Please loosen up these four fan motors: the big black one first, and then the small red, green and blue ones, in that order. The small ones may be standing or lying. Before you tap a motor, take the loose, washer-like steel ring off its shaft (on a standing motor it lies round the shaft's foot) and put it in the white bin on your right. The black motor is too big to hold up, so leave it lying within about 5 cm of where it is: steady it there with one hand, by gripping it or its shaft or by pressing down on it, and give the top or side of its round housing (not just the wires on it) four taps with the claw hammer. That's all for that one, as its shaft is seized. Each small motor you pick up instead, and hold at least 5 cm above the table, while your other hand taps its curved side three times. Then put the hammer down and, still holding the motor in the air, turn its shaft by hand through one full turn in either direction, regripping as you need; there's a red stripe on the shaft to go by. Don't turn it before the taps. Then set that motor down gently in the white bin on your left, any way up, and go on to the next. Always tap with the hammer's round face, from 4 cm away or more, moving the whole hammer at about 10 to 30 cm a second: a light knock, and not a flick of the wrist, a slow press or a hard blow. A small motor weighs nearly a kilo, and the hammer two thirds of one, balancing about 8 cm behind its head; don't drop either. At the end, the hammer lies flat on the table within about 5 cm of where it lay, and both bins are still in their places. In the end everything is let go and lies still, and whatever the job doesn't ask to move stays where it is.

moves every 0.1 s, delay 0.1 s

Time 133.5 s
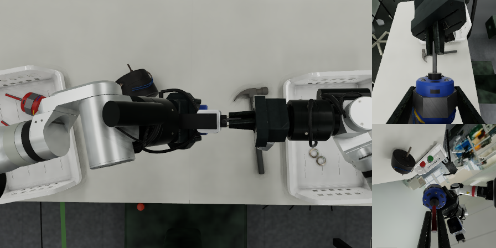C591 R523644250401514501491437423008e603614191 L506647251557582506501506400070e410599226

R500500498450506498493e510481511 L501502498514499499490
R500500497449506498493e509481511 L501502498514499499490
R500500497449506498493 L501501497513498499490
R499500497449506498493 L501502497513498500490
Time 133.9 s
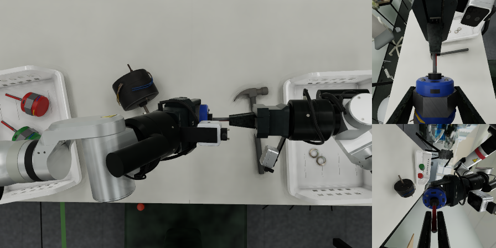C591 R523644251401514501486401492008e607607195 L506647251557579525505527404070e408602223

R500500497449506498493 L501502498513499500490
R500500496449506498493 L501502498513499500490
R500500496449506499493 L501502497514499500490
R500500496449506499493 L501503497514499500490
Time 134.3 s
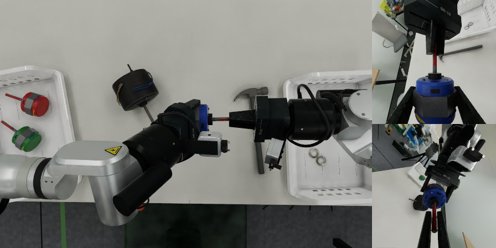C591 R523644251401515501489425566008e608602199 L506647251555572542508546412070e408607220

R500500497448507498492 L501503498513499500490
R499500497458505498492 L501502498511499500490
R499500496467504499492e500497503 L501502497509499500490
R500500496482501500492e500501499 L501502497505500500490
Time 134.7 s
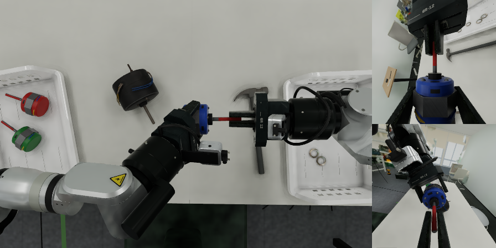C591 R523644251401516501498485599008e609598201 L506647252554563556510561422070e408613215

R500500496496499501492 L501502497
R499500497 L501502498
R499501497 L501502498
R500500497 L501502498
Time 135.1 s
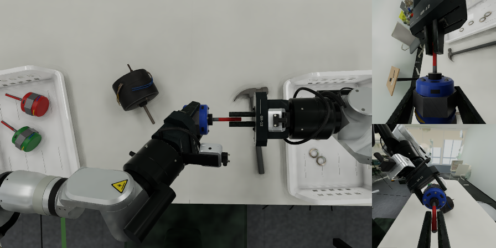C591 R523644251401515500499494600008e609599201 L506647251553561558511563423070e409615214

R500500497 L501501498
hold
hold
hold
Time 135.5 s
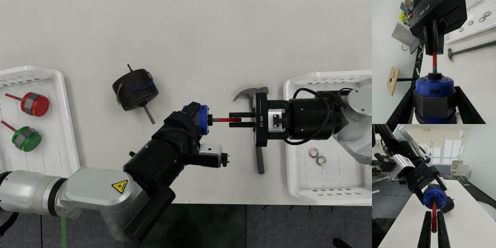C591 R523644250401515500499494600008e609599201 L506647251554561558511563423070e409614214

R499500499500500500525
R499500499500500500525
R513498501500500500518
R527496502
R539496505
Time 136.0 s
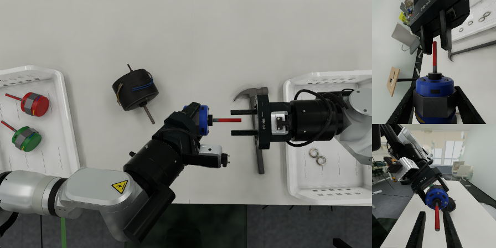C591 R526643249401514498497495600031e609598201 L506647251554561558510563423070e408614214

R544495505
R539496506 L483507501493491498490
R532497505 L466514502486481496490
R517498504 L449522501483472495490
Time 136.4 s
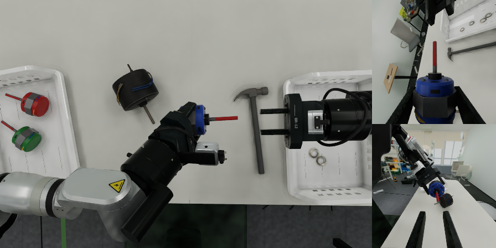C591 R541641249401514498497495600031e612594199 L502649251550564558519558421070e407615212

R506500504 L444523499482467494490
R501499503 L441526496483465494490
R501499503e501503495 L443525494485464493490
R501499503e501504495 L444526490487463494490
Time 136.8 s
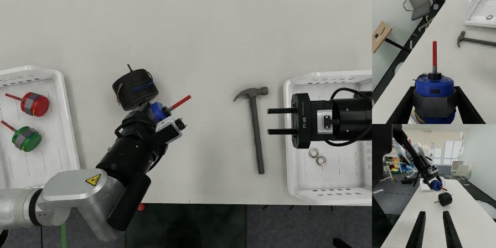C591 R544641250401515498498495600031e612594198 L479659252527575560561535429070e400617201

L444525488488462494490
L447526484490462494490
L447527482492461495490e501512459
L449528476494461495490e505513456
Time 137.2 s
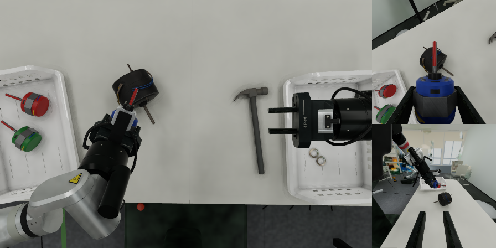C591 R544641250401514499498495600031e612595197 L456668248502583556593519469070e397621187

L450529472495460496490
L451527470496461496490
L452524471498461495490
L452521472499460495490
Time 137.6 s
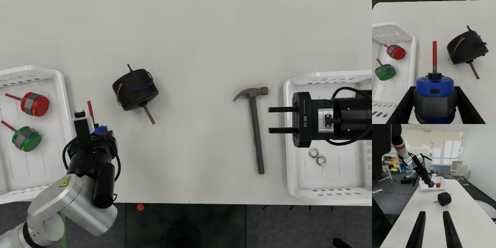C591 R544641250401515499498494600031e612595197 L436679239478586547596511525070e399625171

L452518473499460495490
L453514477499460495490
L454511478499460495490
L456507481500460495490e518508485
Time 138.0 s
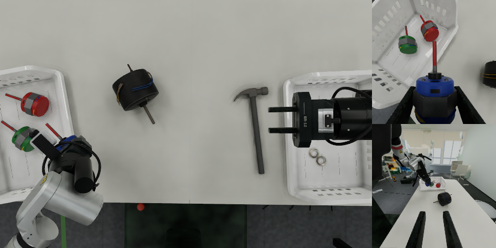C591 R544641250401515499498494600031e612595197 L417685230463588529567503574070e403626160

L457505482500460495490e519510491
L458504483500459496490
L459503484499460498490
L466516489499466499490
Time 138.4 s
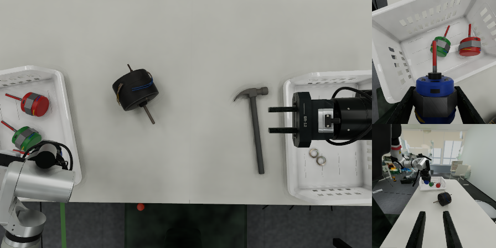C591 R544641250401515499498494600031e612595197 L401687225458590509522500598070e409629158

L472530491499472500490
L486541493499485500490
L496545496499495500490
L502537496
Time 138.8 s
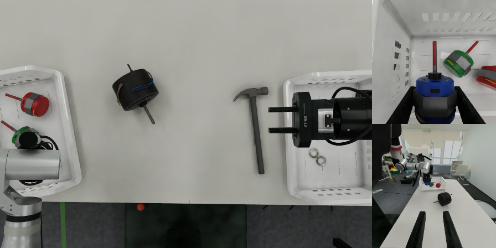C591 R544641250401515499498494600031e612595197 L389699223457590494483499599070e414633163

L501526495
L500518497
L501515496
L501508497499500500514
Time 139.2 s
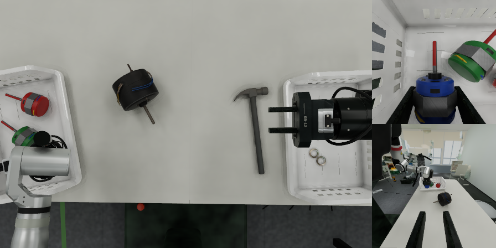C591 R544641250401515499498494600031e612595197 L390710223458590493482499598070e416634165

L500503497499500500511
L501501496499500499508
L501502495
L501502495
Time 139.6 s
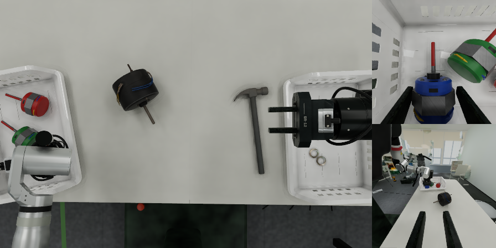C591 R544641250401515499499494600031e612595197 L389710223458590494483499599080e416634165

L501502495
L501502495
L500501497
L500501498
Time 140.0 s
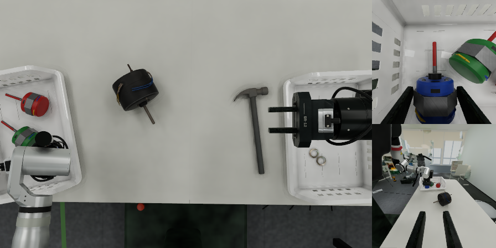C591 R544641250401515499499494600031e612595197 L390711222458591493483500598080e416634165

hold
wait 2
L500486500
L500472500
L499461502
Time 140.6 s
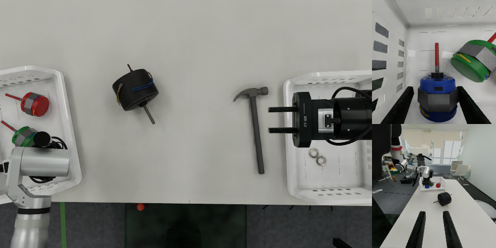C591 R544641250401515499499494600031e612595197 L390707221459591492483501598080e415634164

L499457502
L499455502
L499455502
L499461502
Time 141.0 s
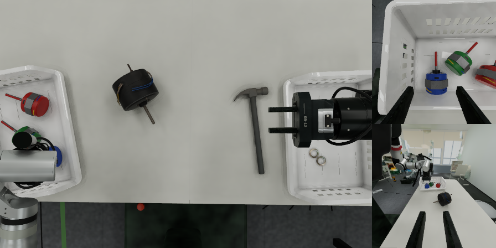C591 R544641250401515499499494600031e612595197 L390690221459591492483501598080e411631163

L498467503
L499482502
L494492500499502503500e475482505
Le490492503
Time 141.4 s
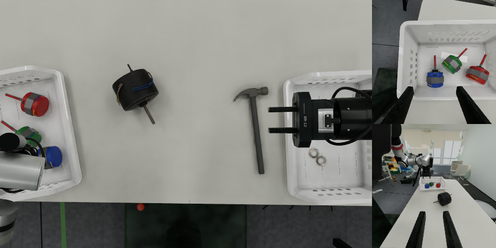C591 R544641250401515499499494600031e612595197 L390680222459591492482500598080e401625164

L498499501
hold
hold
hold
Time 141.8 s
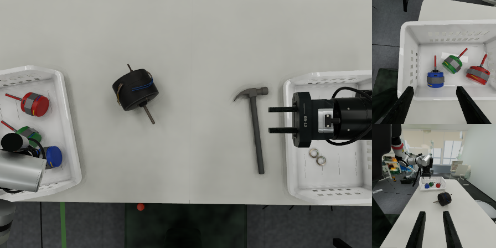C591 R544641250401515499499494600031e612595197 L390680222458590492482501598080e399624165

hold
hold
hold
hold
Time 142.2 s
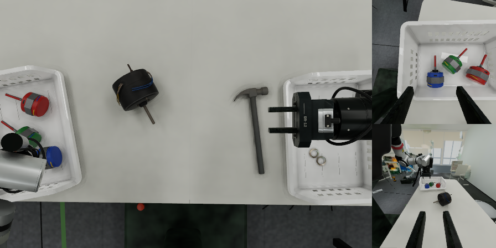C591 R544641250401515499499494600031e612595197 L390679222458590492482500598080e399624165

hold
hold
hold
hold
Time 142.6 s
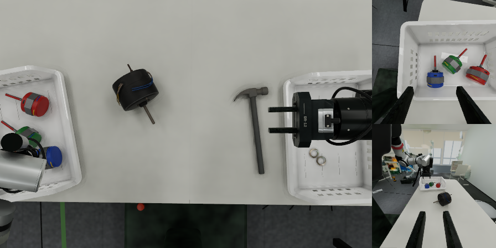C591 R544641250401515499499494600031e612595197 L390679222458590492482500598080e399624165

hold
hold
hold
hold
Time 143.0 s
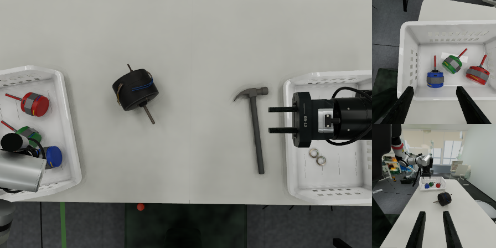C591 R544641250401515499499494600031e612595197 L390679222458590492482500598080e399624165

done
